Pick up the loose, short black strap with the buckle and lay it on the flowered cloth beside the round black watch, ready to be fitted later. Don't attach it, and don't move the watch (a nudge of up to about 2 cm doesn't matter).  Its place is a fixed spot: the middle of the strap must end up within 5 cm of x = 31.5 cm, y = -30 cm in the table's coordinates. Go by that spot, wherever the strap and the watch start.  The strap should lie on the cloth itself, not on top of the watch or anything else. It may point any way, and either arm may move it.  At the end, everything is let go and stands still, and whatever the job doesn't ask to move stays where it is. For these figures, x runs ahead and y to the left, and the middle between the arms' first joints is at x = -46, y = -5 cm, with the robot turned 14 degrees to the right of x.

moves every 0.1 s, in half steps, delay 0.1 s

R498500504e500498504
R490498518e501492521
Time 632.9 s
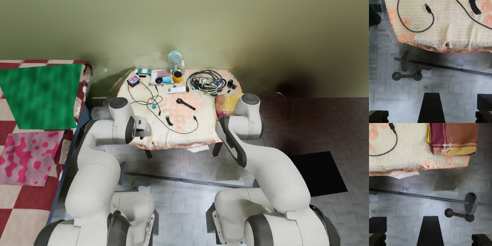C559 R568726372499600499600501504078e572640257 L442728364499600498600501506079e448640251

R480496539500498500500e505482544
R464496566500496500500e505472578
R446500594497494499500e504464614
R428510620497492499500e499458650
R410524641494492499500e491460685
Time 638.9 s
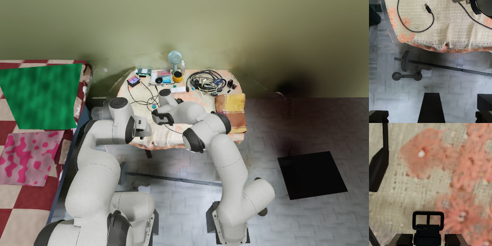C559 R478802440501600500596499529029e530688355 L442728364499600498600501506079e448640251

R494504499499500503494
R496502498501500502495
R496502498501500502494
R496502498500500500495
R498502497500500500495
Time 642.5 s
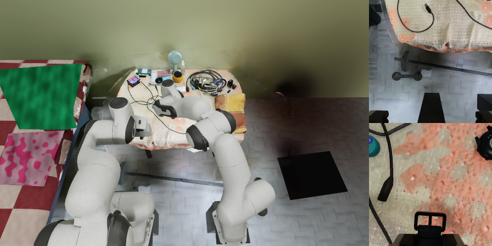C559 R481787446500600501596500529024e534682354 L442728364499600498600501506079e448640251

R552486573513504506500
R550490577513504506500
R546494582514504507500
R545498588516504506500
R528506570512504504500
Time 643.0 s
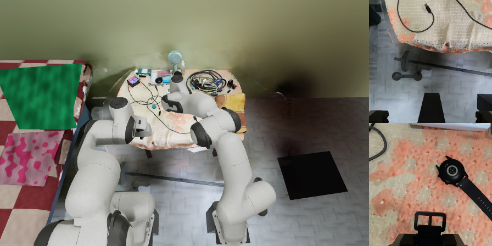C559 R494783460497599511597500526024e539682357 L442728364499600498600501506079e448640251

R528514573512504504500
R529520579513504506500
R536522589514504507500
R527522575512502507500
R531526578513502506500
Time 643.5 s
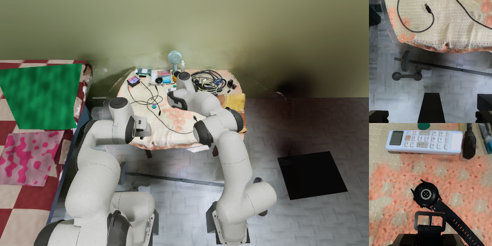C559 R501783470495598517597501523024e542685359 L442728364499600498600501506079e448640251

R531532582513502506500
R534536590516504506500
R535550587516504506500
R529558579516504506500
R522562567513502506500
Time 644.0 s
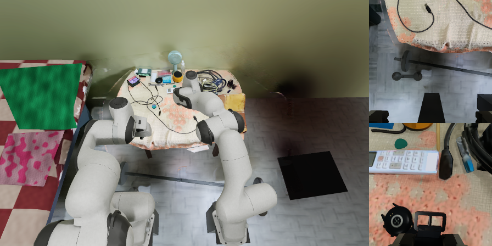C559 R510786482493596526598501521024e546694364 L442728364499600498600501506079e448640251

R509552551510502505500
R499546539508500505500
R493540530506500506500
R491536527505500504500
R494534523
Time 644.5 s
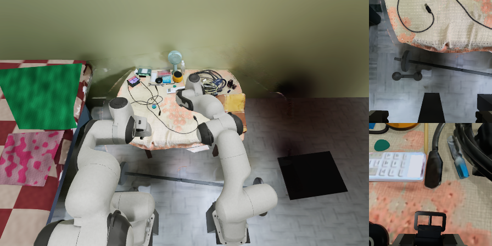C559 R514794487492595529598502520024e547704367 L442728364499600498600501506079e448640251

R494530520
R495528518
R495528518
R495526518
R496526517
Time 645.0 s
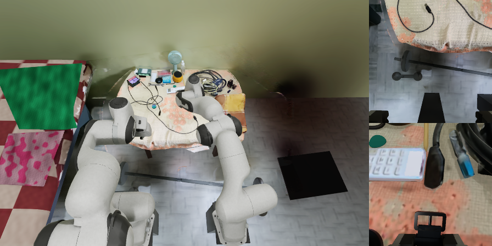C559 R513797488492595530598502520024e547708367 L442728364499600498600501506079e448640251

R495524515
R497520514
R497516514
R497514514
R497512514
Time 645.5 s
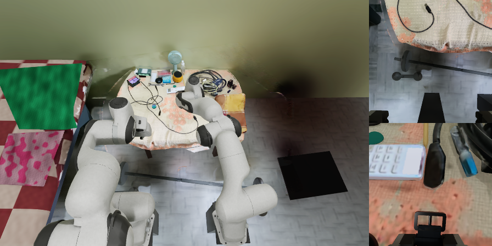C559 R513799489492595530598502520024e547711367 L442728364499600498600501506079e448640251

R496512512
R496510512
R496502512
R495496510
R497494507
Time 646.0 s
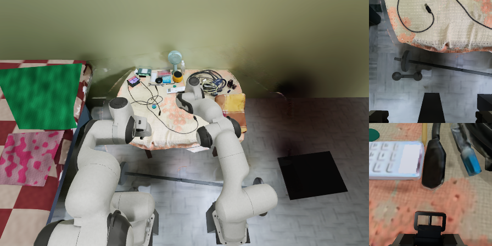C559 R513802490491595531598502520024e547714367 L442728364499600498600501506079e448640251

R498492504
R497492499
R499494498
R500496496
R501498494
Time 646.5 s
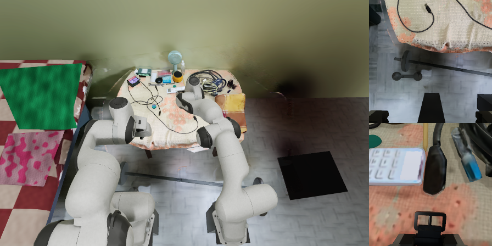C559 R513801491491594532598503520024e548715368 L442728364499600498600501506079e448640251

R502498496
R502498496
R502498496
R501498497
R501498497
R501498497
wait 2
R501498497499500498514
R501498497500500500514
R501498497500500500510
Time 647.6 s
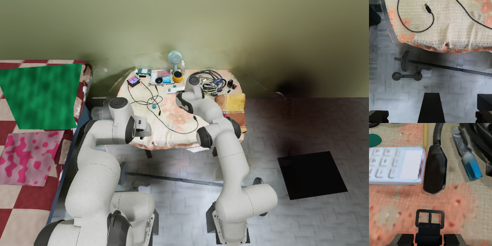C559 R513801491491595531598503520033e548715368 L442728364499600498600501506079e448640251

hold
hold
hold
R500484500
R500468500
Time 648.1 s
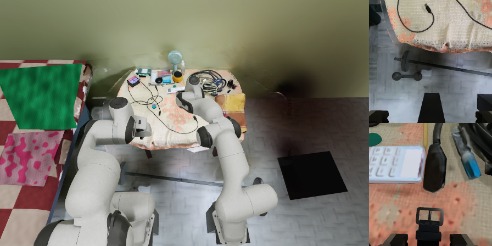C559 R513801490491595531598503520038e548713367 L442728364499600498600501506079e448640251

R503438493502500499540
R505416485500500500540
R510402467500500500526
R514394451500500500505
R516406440
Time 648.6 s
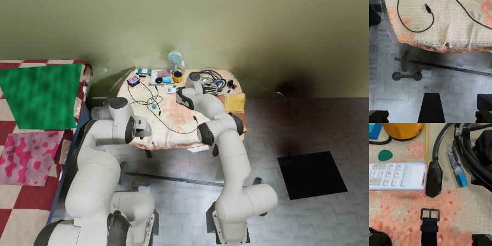C559 R513789489491595531598503520079e548703366 L442728364499600498600501506079e448640251

R517420434
R514452448
R509478463
R506496480
R502504492
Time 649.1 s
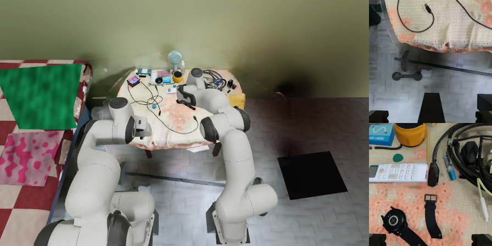C559 R515776481491595530598503520078e549685362 L442728364499600498600501506079e448640251

R502506499
R500504504
R500500507
R500498507
R500498507
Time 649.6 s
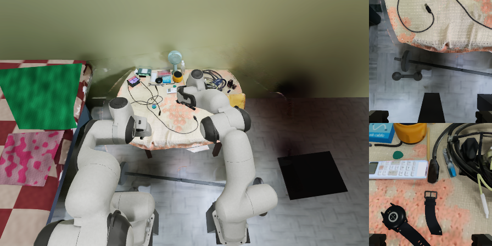C559 R515777480491595530598503520078e549683361 L442728364499600498600501506079e448640251

R500500504
R500500504
R500500504
R500500504
R500500504
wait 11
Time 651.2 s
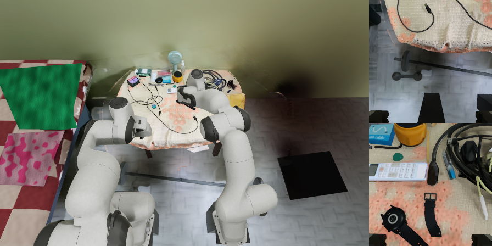C559 R516777481491595531598503520078e549684361 L442728364499600498600501506079e448640251

hold
hold
hold
hold
hold
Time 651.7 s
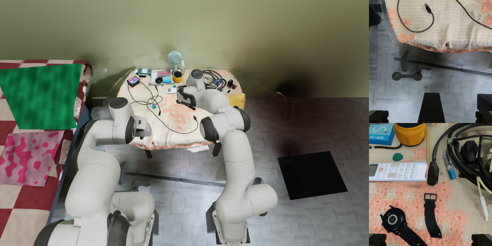C559 R515777481491595531598503520078e549684361 L442728364499600498600501506079e448640251

hold
hold
hold
hold
hold
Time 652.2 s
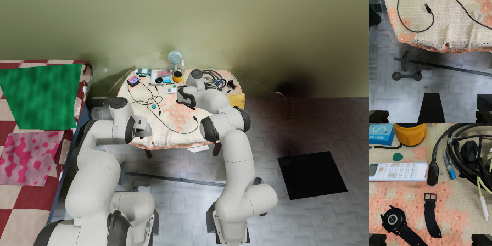C559 R515777481491595531598503520078e549684361 L442728364499600498600501506079e448640251

done
